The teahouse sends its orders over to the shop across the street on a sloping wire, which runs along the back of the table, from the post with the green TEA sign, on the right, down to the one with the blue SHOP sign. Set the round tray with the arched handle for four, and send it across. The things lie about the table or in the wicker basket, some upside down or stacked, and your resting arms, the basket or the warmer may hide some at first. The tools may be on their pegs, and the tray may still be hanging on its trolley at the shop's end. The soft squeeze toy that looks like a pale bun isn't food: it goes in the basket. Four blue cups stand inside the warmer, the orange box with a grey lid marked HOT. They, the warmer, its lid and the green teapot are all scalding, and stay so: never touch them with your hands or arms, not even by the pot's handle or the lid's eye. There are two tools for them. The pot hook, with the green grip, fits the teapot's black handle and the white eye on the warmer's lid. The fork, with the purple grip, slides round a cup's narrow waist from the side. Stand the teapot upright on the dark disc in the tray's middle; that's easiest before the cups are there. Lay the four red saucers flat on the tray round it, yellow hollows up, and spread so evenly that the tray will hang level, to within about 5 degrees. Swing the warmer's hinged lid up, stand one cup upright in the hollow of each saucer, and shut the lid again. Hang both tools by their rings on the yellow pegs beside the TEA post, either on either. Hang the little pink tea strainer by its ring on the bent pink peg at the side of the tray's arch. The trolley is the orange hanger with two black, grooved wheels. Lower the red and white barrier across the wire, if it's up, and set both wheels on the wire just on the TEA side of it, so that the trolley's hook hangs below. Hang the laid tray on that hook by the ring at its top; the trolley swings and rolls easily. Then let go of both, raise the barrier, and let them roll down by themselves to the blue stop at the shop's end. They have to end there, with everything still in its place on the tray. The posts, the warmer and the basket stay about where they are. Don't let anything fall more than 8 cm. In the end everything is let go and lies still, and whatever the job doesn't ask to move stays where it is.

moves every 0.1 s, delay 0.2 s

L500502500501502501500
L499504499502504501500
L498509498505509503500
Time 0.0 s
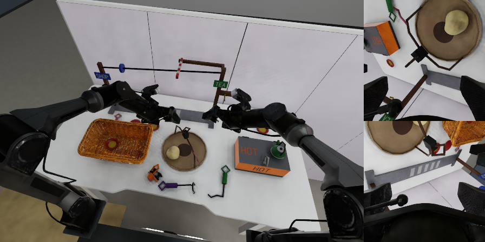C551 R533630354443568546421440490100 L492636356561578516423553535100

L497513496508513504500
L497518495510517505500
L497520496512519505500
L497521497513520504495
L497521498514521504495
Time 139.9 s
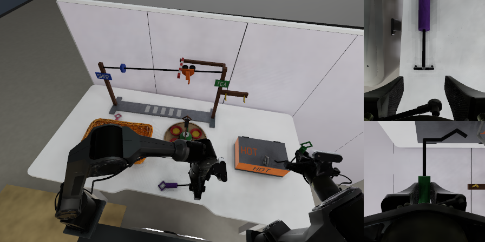C551 R613644330514537592401500515017 L519671310498600499506501600057

R505498500
R504499500
R503499500
R502500500
hold
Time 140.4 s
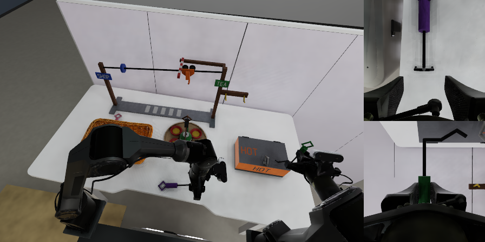C551 R613643330515537592401500516017 L518671310497600500507500600057

hold
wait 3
L500506500
L500511500
L500523500
L499534500
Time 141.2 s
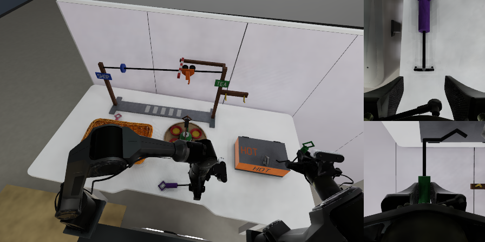C551 R614643330516537592401500517017 L518672310497600500507500600057

L499535500
L499531500
L499521501
L499514501
L499509501
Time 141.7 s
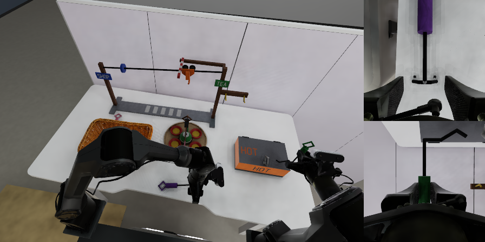C551 R614643330516537592401500517017 L518683310496600500507500600057

L499506501
L498505501
L498505501
L498505501500500500465
L499504501500500500465
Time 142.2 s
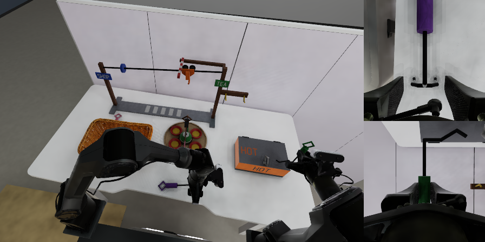C551 R614643330516537592401500517017 L518684310496600500507500600050

L499503501500500500480
L499502501500500500487
L499497501500500500487
L499492500500500500487
L499481500
L499469500
L500466500
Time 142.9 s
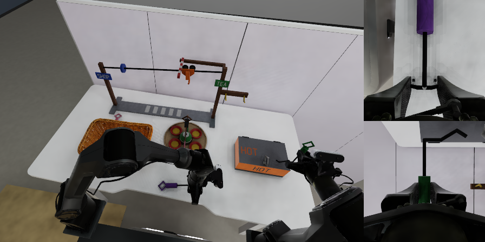C551 R614643330516537592401500517017 L518684310497600500507500600036

L501468500
L501478500
L501485500
L501489500
L502490500
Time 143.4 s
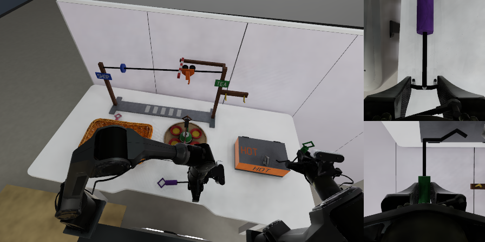C551 R614643330516537592401500517017 L517676310496600500507500600036

L502490500
L502490500
L502492500
L501496500
hold
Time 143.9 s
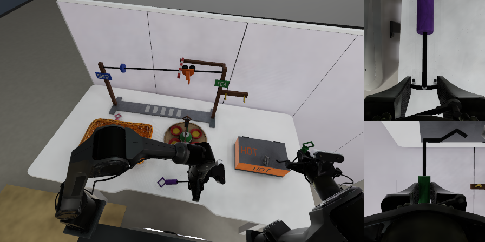C551 R614643330516537592401500517017 L518674310497600500507500600036

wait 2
R497500500
R493501501
R486502502
R479501503
R476499504501499499490
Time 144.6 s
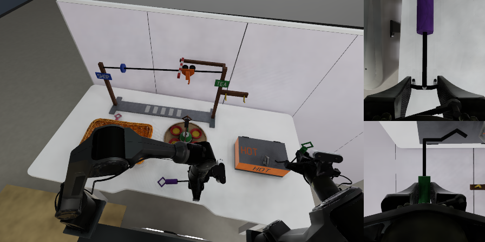C551 R612645330515538591401499517017 L518674310497600500507500600036

R477497505
R482490505 L501497502501499498490
R487485505 L501494504501497496490
R494475508 L502487509502494492490
R498467511502501500490 L502483514503491489490
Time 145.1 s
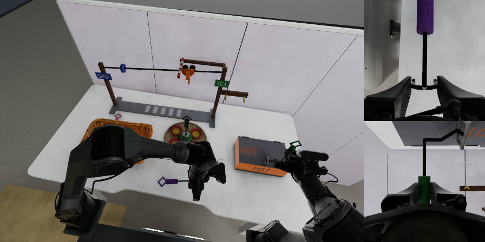C551 R603644332514538591401500515017 L518673310498600501507500600036

R502459519 L503477519504487484490
R504455524 L503474523504485482490
R505454532503500499490 L503473525503483481490
R506455536504500499490 L502473525503483480490
R507463539503500500490 L500475524502482481490
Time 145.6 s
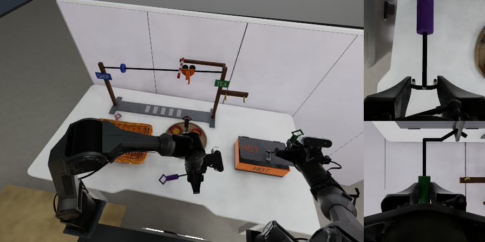C551 R603632339515539591401500516017 L519662317517598506490495599036

R508471540 L500477523501482482490
R506480529 L500485517500486487490
R506486531 L499486516499486487490
R507488536 L497485517498485486490
R506490530 L498488514498487489490
